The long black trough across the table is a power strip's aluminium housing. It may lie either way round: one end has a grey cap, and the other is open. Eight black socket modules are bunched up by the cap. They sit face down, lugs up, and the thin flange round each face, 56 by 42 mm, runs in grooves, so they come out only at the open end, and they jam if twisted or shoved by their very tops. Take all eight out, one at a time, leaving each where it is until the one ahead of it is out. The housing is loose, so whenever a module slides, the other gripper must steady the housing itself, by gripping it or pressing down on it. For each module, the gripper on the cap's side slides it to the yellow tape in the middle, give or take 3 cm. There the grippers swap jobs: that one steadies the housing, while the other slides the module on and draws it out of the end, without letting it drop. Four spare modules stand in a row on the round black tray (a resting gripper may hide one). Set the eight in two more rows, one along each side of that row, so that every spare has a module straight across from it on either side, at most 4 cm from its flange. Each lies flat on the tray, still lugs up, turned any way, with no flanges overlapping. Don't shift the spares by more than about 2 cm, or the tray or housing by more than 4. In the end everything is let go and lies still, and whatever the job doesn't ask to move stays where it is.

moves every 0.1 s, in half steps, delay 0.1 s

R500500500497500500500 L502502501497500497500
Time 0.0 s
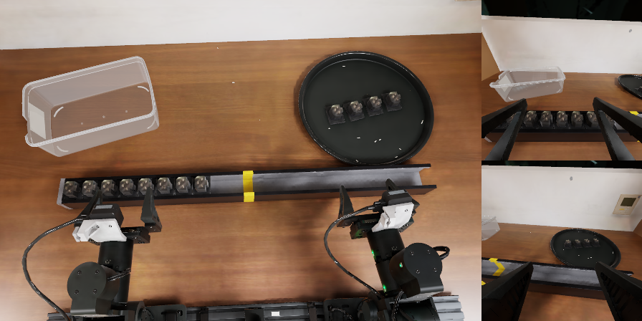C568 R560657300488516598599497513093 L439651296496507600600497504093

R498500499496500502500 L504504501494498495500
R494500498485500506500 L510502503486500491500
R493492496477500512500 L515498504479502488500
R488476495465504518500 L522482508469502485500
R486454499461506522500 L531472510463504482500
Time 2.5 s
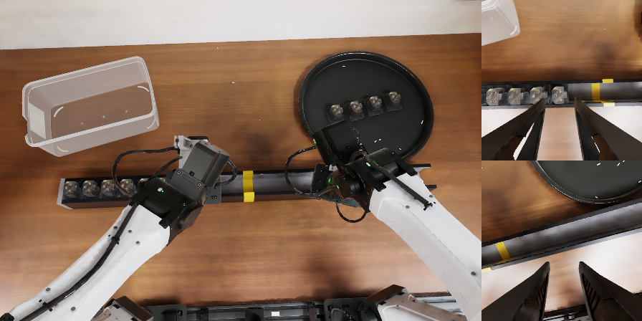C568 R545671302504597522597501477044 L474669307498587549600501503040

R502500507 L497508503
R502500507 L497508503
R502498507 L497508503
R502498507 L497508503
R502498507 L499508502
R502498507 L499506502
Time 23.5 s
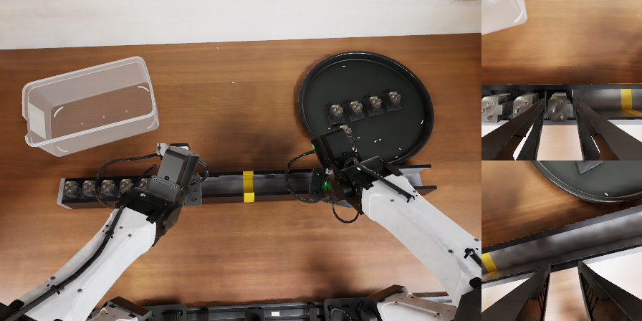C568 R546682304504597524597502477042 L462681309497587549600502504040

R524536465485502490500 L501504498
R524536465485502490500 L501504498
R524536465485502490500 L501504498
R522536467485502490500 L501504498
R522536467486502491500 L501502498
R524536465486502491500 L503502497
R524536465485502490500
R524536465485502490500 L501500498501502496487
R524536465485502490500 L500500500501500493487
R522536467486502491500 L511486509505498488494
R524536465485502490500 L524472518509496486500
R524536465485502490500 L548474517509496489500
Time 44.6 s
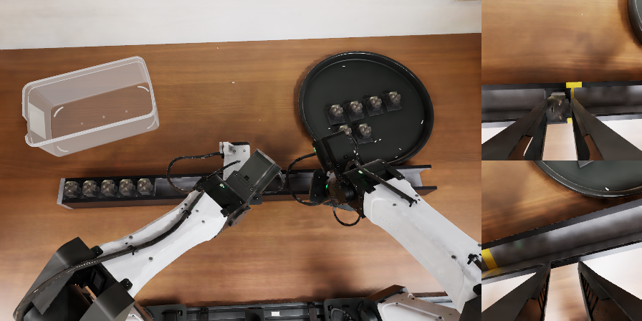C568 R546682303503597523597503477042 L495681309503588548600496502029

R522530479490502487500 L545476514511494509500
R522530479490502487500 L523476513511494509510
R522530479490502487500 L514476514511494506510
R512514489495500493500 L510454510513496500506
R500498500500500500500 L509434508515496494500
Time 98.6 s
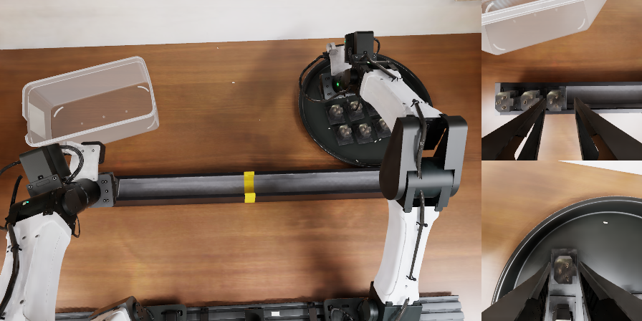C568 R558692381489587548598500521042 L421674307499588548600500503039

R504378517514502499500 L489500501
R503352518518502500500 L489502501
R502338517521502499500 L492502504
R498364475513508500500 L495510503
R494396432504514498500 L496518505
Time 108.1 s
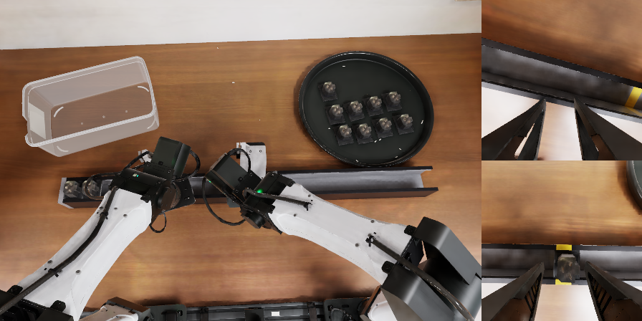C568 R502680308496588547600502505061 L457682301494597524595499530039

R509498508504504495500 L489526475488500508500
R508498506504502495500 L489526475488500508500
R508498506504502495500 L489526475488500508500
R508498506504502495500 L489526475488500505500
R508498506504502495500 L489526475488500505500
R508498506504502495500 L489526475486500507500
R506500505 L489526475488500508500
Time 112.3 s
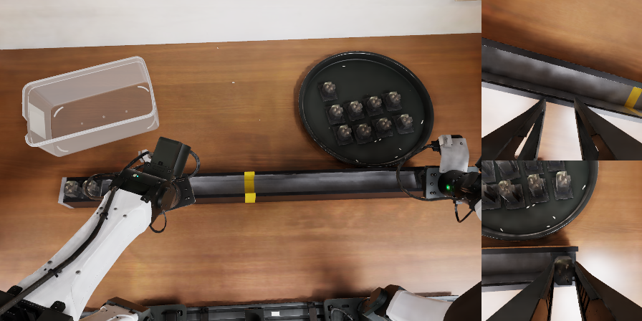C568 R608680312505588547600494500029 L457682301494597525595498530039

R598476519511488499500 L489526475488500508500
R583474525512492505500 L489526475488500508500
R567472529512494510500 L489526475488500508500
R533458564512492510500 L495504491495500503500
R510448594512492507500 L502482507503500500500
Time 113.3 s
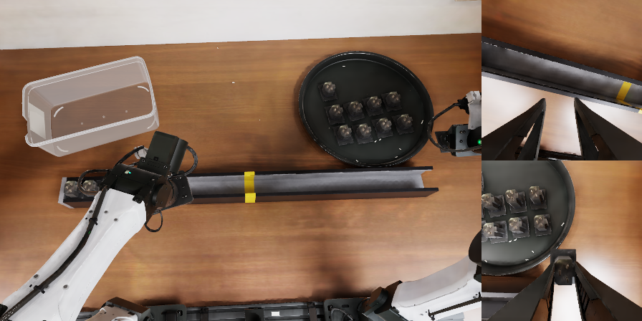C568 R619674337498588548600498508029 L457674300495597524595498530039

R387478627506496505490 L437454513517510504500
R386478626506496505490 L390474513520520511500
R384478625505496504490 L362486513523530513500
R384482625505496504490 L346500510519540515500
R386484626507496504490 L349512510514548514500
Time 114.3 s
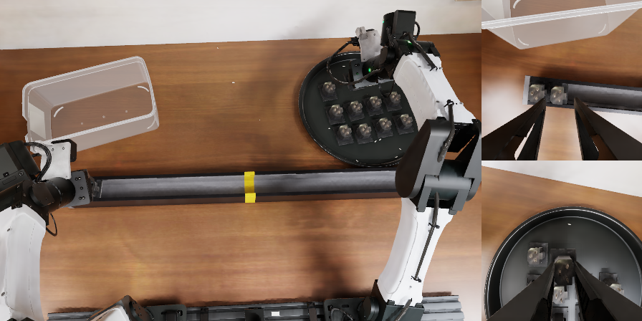C568 R572681382490588546597500522029 L409670306495588546599499512039

R498542512502502504490 L509528502503516500500
R502536501 L508522499498508499500
R499542494 L506510499
R498530496
R497516497
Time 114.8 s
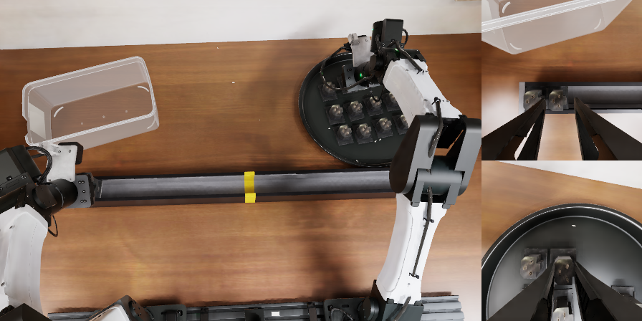C568 R571688384490588547598499522029 L409674306498588548600500504039

R497508500
R497504500
R499504502
R499504502
R499504502
R499504502
R499504502
R497504500
R497504500
R497504500
R497504500
R497504500
R497506500
R498504499
R498504499
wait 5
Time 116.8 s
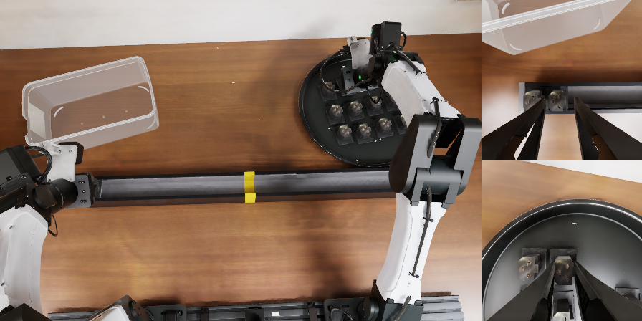C568 R571689384490588547598500521029 L410674306499588548600500503039

hold
R500504500
R502510501500500500490
R503516500
R504524498
R503520497498500499515
R503514497498500499515
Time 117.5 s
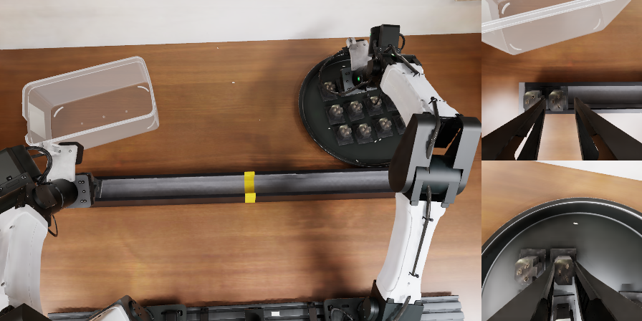C568 R571691384490587547598500521029 L410674306499588548600500503039

R503506500498500499510
R503504500
R505468509506500499500
R506432518513500497500
R506402518515500497500 L496500502
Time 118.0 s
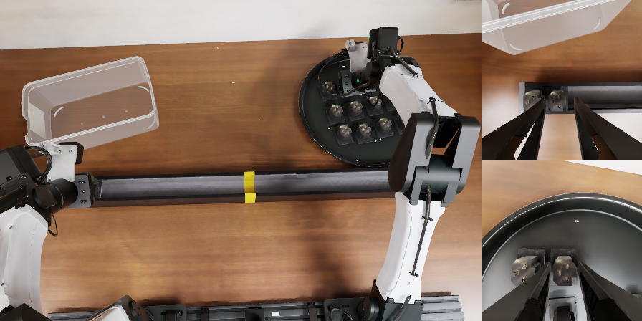C568 R571693384490588547598500521042 L410674306499588548600500503039

R506372518517500498500 L492500501
R506342521520502498500 L493502502
R505322522525502498500 L495500503
R496340489520506498500 L495506503
R487372450510510498500 L494516501
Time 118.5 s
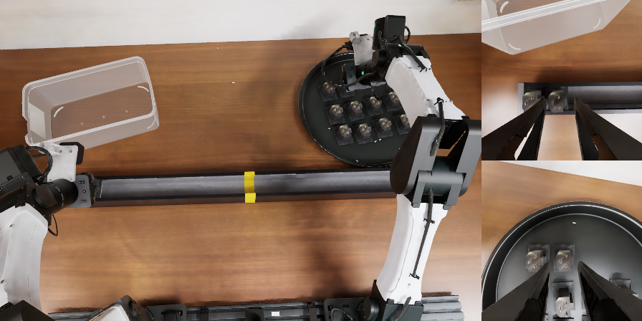C568 R571683383490588546598501521042 L409674307499588548600500503039

R472410399501518498500 L497528497
R462440367496524499500 L501538493
R452458351494528498500 L502538491
R453460350496530499500 L501532493
R460466345494534498500 L501522493
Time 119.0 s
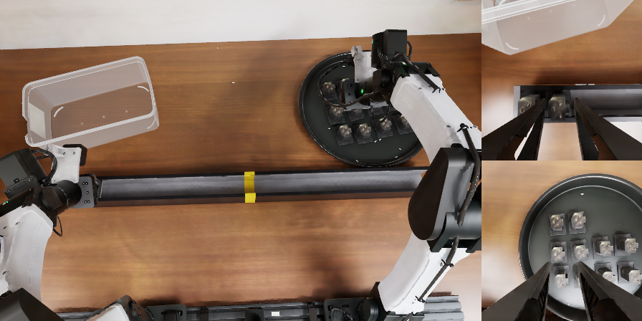C568 R565675361492591541599503512042 L409678308498587549600500503039

R464470343493536496500 L501514493
R464474343493536496500 L499508494
R464476343493538496500 L499506494
R466478350494538498500 L499506494
R469480355494538498500 L499506494
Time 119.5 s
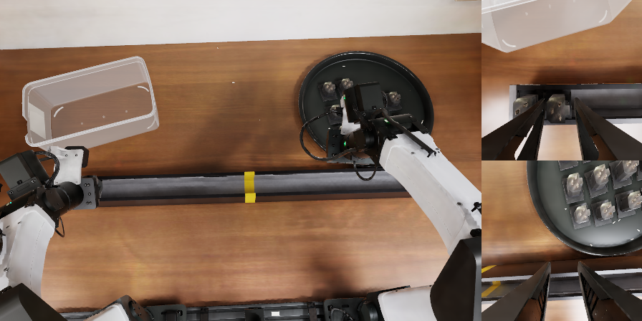C568 R553674322499596529600503493042 L409680307499587549600500503039

R480488390500534497500 L499506494
R487496425503528497500 L499506494
R498520465502520494500 L499506494
R506538487501514493500 L498504496
R507534501502508494500 L500504497
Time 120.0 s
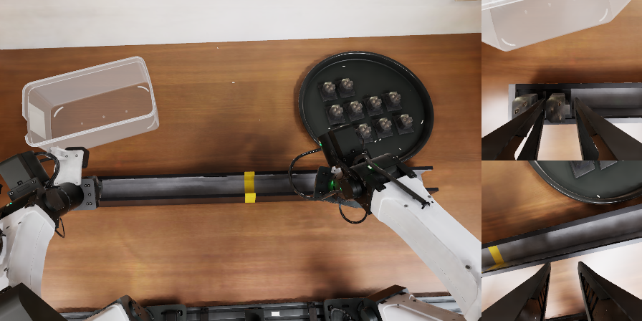C568 R547677303503597523597502477042 L409681307499588548600500503039

R508530499501504493500
R508518499501502493500
R508512499501500493500
R510510498501500493500
R511512493499500492500
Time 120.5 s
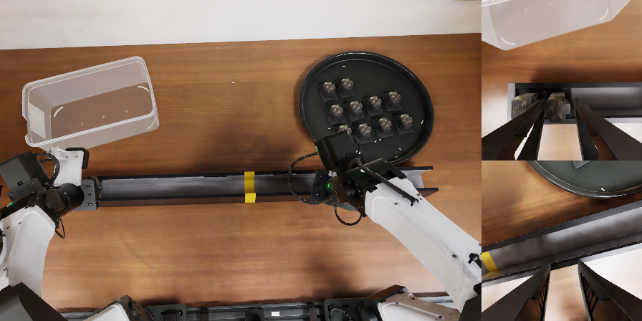C568 R547682303503597523597502475042 L409681307499588548600500503039

R513514487498500490500
R513518485495500491500
R514520483493500489500
R517522480493498489500
R515522481493498489500
R515522481493498489500
R515522481493498489500
R515522481493498489500
R515522481493498489500
R515522481493498489500
R515522481493498489500
R517522480493498489500
R515522481493498489500 L500500500501500496488
R515522481493498489500 L501500498501500493488
R515522481492498488500 L507488504502498494494
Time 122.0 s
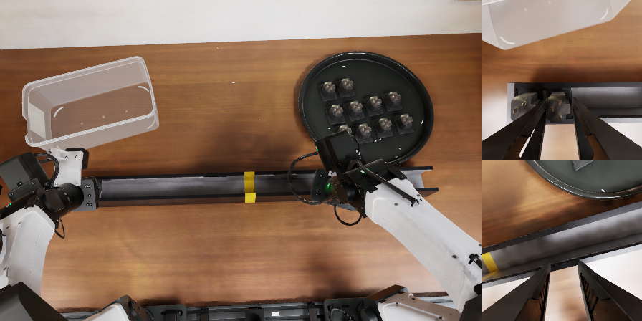C568 R547682303503597524597503475042 L409681307500587548600499503031

R515522481492498488500 L513478506505496497500
R515522481493498489500 L539478506505494497500
R515522481493498489500 L564480504505492497500
R515522481492498488500 L587480504505492497500
R517522480492498488500 L594480505504488498500
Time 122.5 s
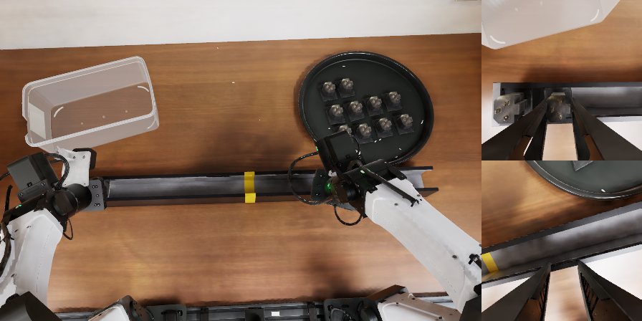C568 R547682303503597524597503475042 L416681306502587549600497503029

R517522480492498488500 L596480507506486499500
R515522479492498488500 L595480508507486498500
R515522479492498488500 L592482508507484498500
R514522480490498490500 L592482508507484498500
R514522480490498490500 L592480514507484498500
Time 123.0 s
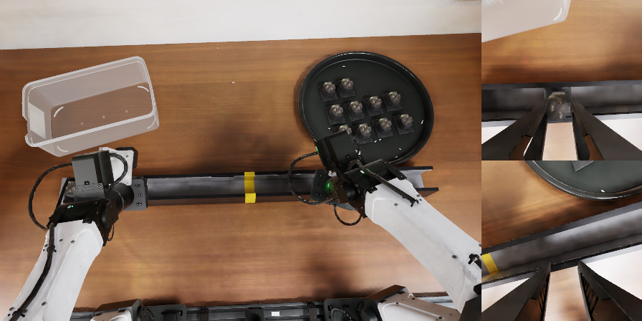C568 R547682303504597524597503474042 L438681307503587549600496501029

R514522480490498490500 L593480520504484498500
R514522480490498490500 L593480520506484499500
R514522480490498490500 L596480522506484499500
R514522480490498490500 L596480519507484498500
R514522480490498490500 L594478518508482499500
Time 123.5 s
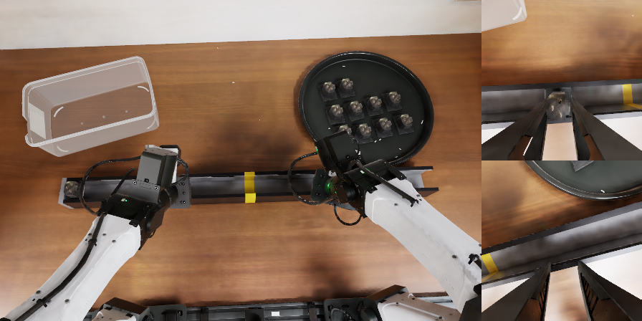C568 R547682303504597524597503474042 L461681308505587548600495499029

R514522480490498490500 L595478516508484499500
R514522480490498490500 L597478518508484499500
R514522480490498490500 L597478518508484499500
R514522480490498490500 L597478518508486499500
R514522480490498490500 L598478516508486499500
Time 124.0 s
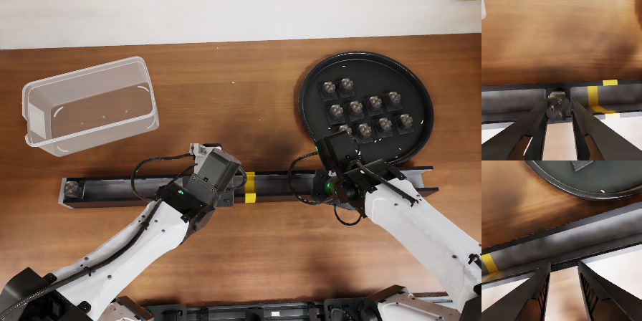C568 R547682303504597524597503474042 L483681309505588548600494500029

R514522480490498490500 L599478515508488499500
R514522480490498490500 L591478515510488503500
R514522480490498490500 L584478515511490506500
R514522480490498490500 L555478515511490509510
R514522480490498490500 L533478514510492510510
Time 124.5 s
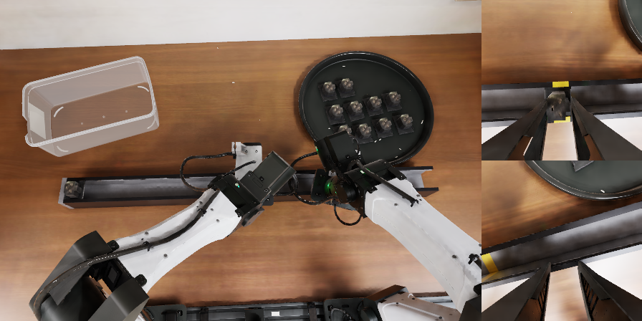C568 R547682303504597524597503474042 L502681309503588547600497500031

R514522480490498490500 L513478516511492509506
R514522480490498490500 L509476518512494505500
R506506492497498495500 L507450511516494500500
R499490504502500501500 L508424506517496496500
R498458509506500502520 L507404501518496494500
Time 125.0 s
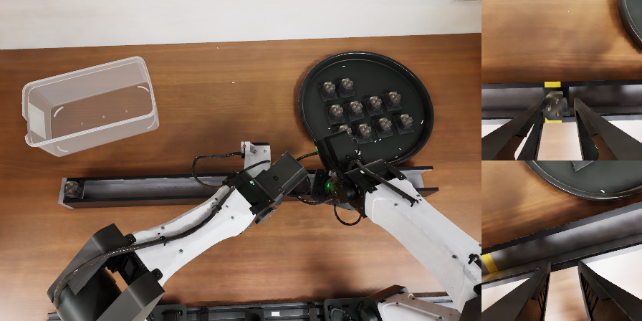C568 R547682303504597524597503474042 L504681309499588547600501501039

R494424513512498505520 L510388498519496492500
R492402519515498504510 L483416496511490493500
R488388527519498505500 L454454493501486496500
R466422529519494502500 L402476489493480496500
R445456529517490501500 L361488483484476497500
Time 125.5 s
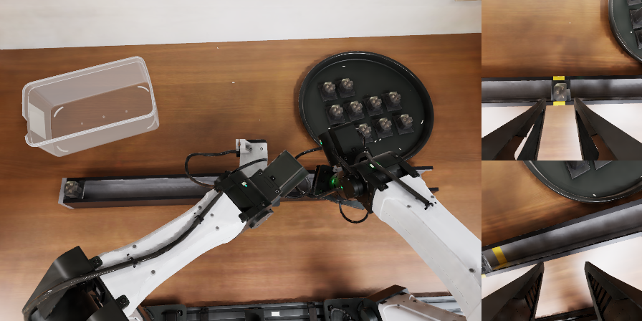C568 R548674302504597522597502474061 L502671306499588548600499502039

R405472530523484498500 L340488477480474496500
R377474536528482495500 L341486475479476493500
R360472535534480494500 L354492476479478493500
R359468536536482494500 L365496474480482496500
R366466537536484494500 L413524483483492499500
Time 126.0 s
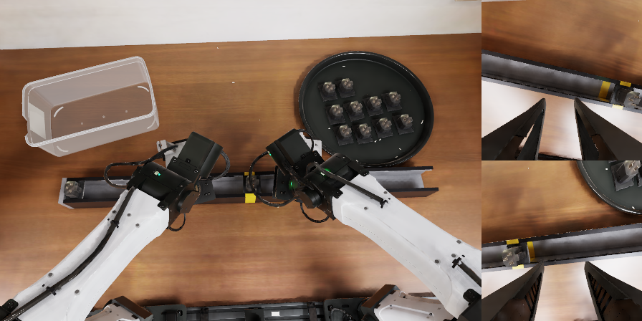C568 R527673305499595531599504490061 L468671302492594532597499526039

R373464538538486495500 L454550490487500500500
R409466534532490496500 L485558496492506501500
R440468528527494496500 L494556495493504502500
R479488519518500494500 L497538495
R497506513514502493500 L494526495
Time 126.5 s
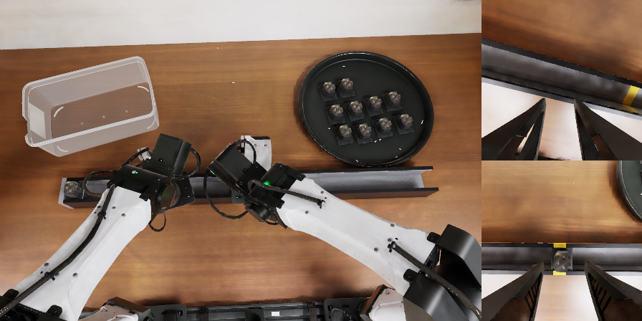C568 R504674308497589545600502504061 L457681300493597523595500530039

R504518508509502495500 L494516495
R507528504506502492500 L494512495
R509526502506500492500 L492516488496500505500
R507520504505500494500 L490518484493500505500
R506508502507500495500 L490522481491500505500
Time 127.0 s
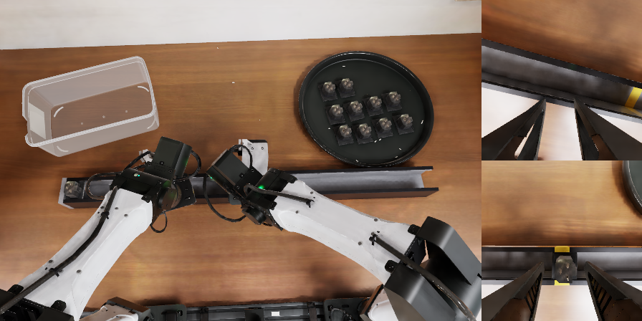C568 R503679309497589546600501503061 L458682301494597525595499530039

R504500501507500495500 L488526477489500507500
R506496502507500495500 L488526477488500508500
R503492503507500495500 L486526476488500508500
R502492504507500495500 L488526477489500507500
R502492504507500495500 L488526477489500507500
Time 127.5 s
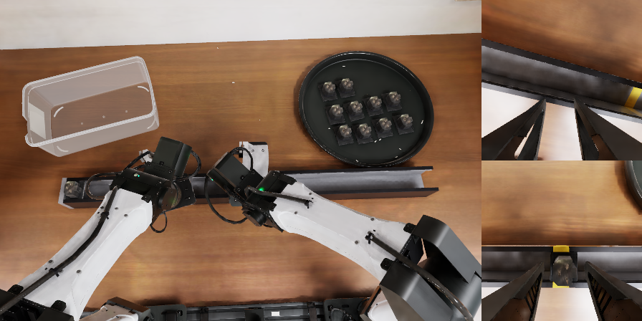C568 R504681309497589546600501503061 L458682301494597525595499530039

R502490504507500495500 L488526477488500508500
R502490504507500495500 L486526476488500508500
R502490504507500495500 L488526477489500507500
R502490504507500495500 L488526477489500507500
R502490504507500495500 L489526475488500505500
R502490504507500495500 L488526477488500508500
R502492504 L488526477488500508500
R500494503 L488526477488500508500
R500494503 L488526477489500507500
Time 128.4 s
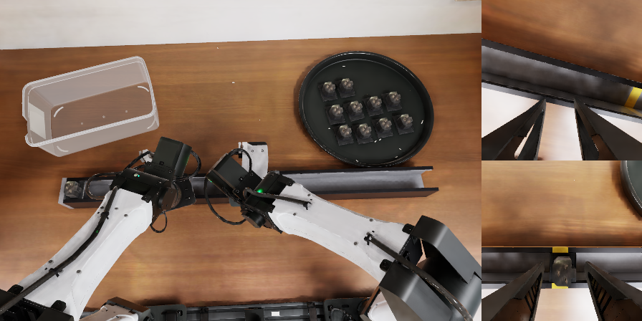C568 R504680309499588548600499503061 L458682301494597525595499530039

R499494502 L488526477489500507500
R499494502 L488526477489500507500
R499494502 L488526477488500508500
R499494502 L488526477488500508500
R499494502 L488526477489500507500
R497494500 L488526477489500507500
R496494502 L489526475488500505500
R496494502 L489526475486500507500
R497494503 L488526477488500508500
R497494503 L488526477488500508500
R497494503 L488526477488500508500
R497494503 L488526477489500507500
R497494503 L488526477489500507500
R497494503 L488526477488500508500
R499498502500500500465 L488526477488500508500
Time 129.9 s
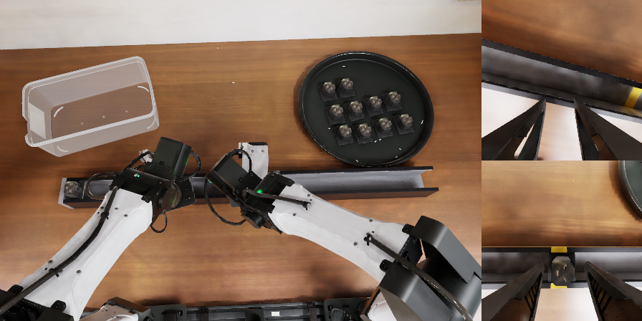C568 R504680309500587549600498503061 L458682301494597525595499530039

R502502501500500497465 L488526477489500507500
R502486504503500500483 L488526477488500505500
R501470508503500503500 L489526475486500507500
R516472508504498501500 L488526477488500508500
R531474510504496501500 L488526477488500508500
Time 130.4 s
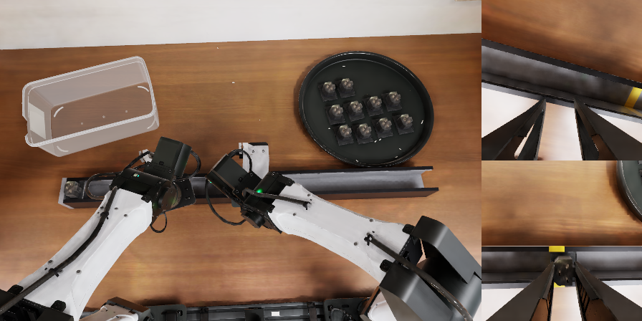C568 R505680309502588548600496503029 L458682301494597525595499530039

R560476508504494501500 L488526477488500508500
R590478510504494501500 L488526477488500508500
R606480510507496501500 L488526477488500508500
R608480511507494501500 L488526477488500508500
R606482510507494501500 L488526477488500508500
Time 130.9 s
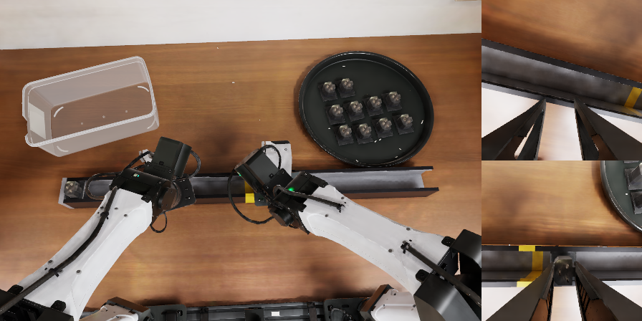C568 R519680309501588547600496504029 L458682301494597525595498530039

R605484509508492499500 L488526477488500508500
R603484507508492499500 L488526477488500508500
R603484507508492499500 L486526476488500508500
R602484509508490499500 L486526476488500508500
R599484509508490499500 L486526476488500508500
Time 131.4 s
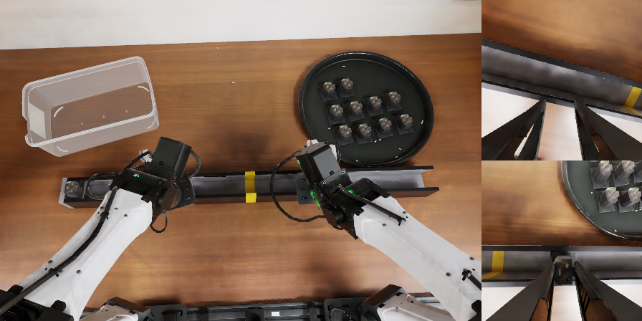C568 R541680310502588548600496504029 L458682301494597525596498530039

R598484511508488499500 L486526476488500508500
R596484509510488498500 L486526476488500508500
R596482512511486499500 L486526476488500508500
R595480516511486499500 L486526476488500508500
R596482519508486499500 L486526476488500508500
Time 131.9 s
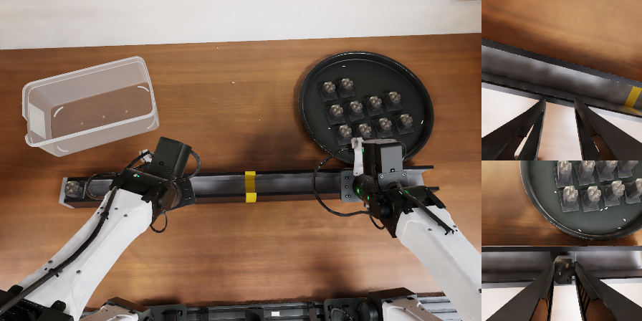C568 R564679311503588548600495502029 L458682301494597525596498529039

R594484518508486499500 L486526476488500508500
R593484520508486499500 L486526476488500508500
R594484521507486501500 L486526476488500508500
R594484521509486502500 L486526476488500508500
R593482520509486502500 L486526476488500508500
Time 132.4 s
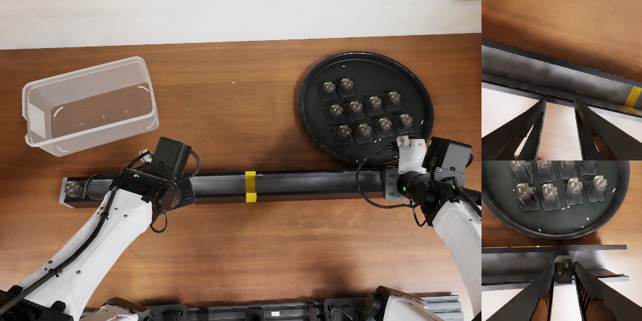C568 R587679312506588548600493500029 L458682301495597525596498529039

R591482518510484503500 L486526476488500508500
R593482520512486502500 L486526476488500508500
R596484519512486502500 L486526476488500508500
R594484518510488500500 L486526476488500508500
R595484516512488502500 L486526476488500508500
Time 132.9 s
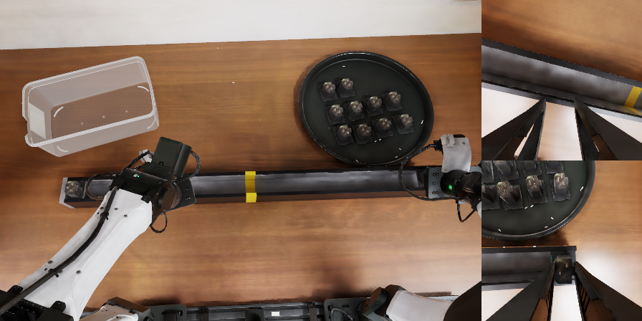C568 R610679313505588547600493501029 L458682301495597525596498529039

R594484518510490503500 L486524476488500508500
R575484523511492509500 L486524476488500508500
R555482527510494513500 L486526476488500508500
R521474559510494513500 L497500495497500503500
R501466589508494512500 L504474511506500499500
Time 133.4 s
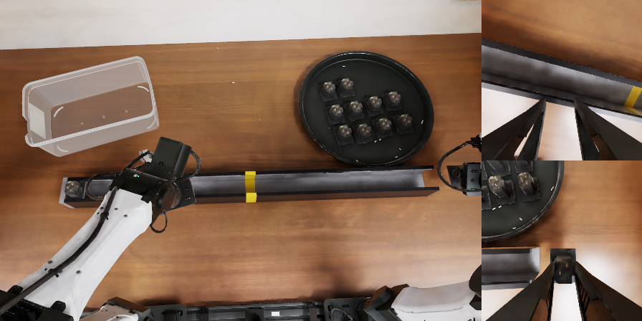C568 R626679314504588547600495501029 L458682301495597525596498529039

R477462619508494509491 L504446514508500499500
R458462639509496508491 L507416516513500497500
R434474643506496508492 L505390525518500497500
R417486641504496508490 L504374529522500495500
R405496640502496507490 L470408524523504498500
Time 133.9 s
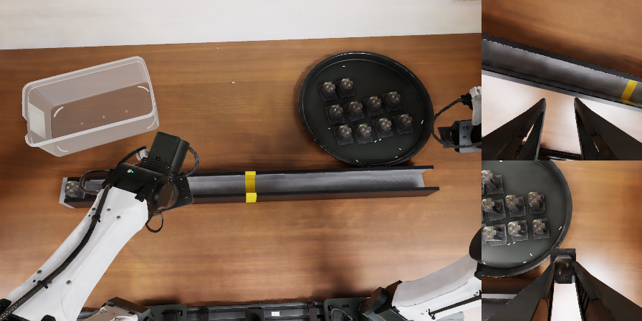C568 R622673337499587549600497508029 L457677299493597521596500529039

R402498637502496507490 L437444520523508501500
R404498636502498507490 L388466519523516506500
R405498637502496507490 L361476515524526509500
R405508634502496507490 L345488515520536511500
R406518633503496505490 L349498516517544511500
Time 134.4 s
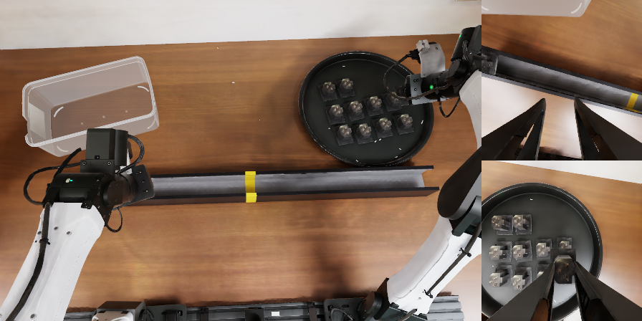C568 R599673369493587548598498518029 L436669302492594533595497531039

R424534608502498504490 L350486524521548512500
R440542585501498506490 L350474534524550515500
R469558544 L377466536527548514500
R489566520498504506490 L402456541530544514500
R499562504498504506490 L454482527519534508500
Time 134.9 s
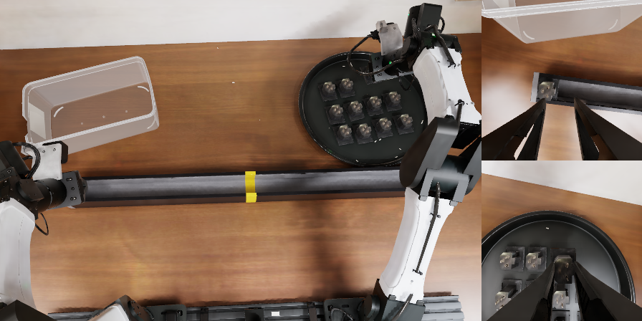C568 R585680388490587549597499522029 L403671304495591542599498515039

R498568493493502505490 L486506517512524505500
R495566488492502506490 L503508515509516502500
R493554489492502506490 L505510507506508502500
R495540491495500506490 L501500508506504502500
R495530493495500506490 L499490507506502502500
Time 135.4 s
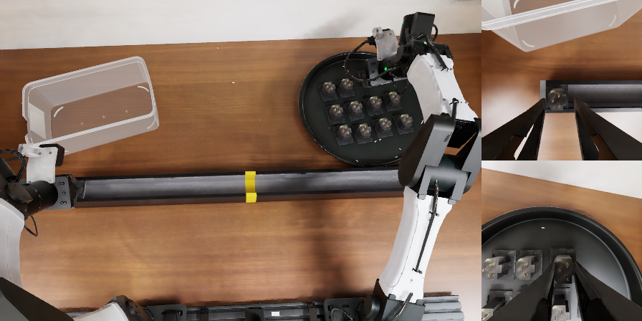C568 R586686388491587549598498521029 L400675305499589546600499504039

R494530492495500506490 L498486509506502502500
R494528492495500506490 L498486509506502502500
R494528492495500506490 L498486509
R494528492495500506490 L498484509
R494528492495500506490 L498484509
R494528492495500506490 L497484510
R494526492495500506490 L497484510
R497518495 L498484509
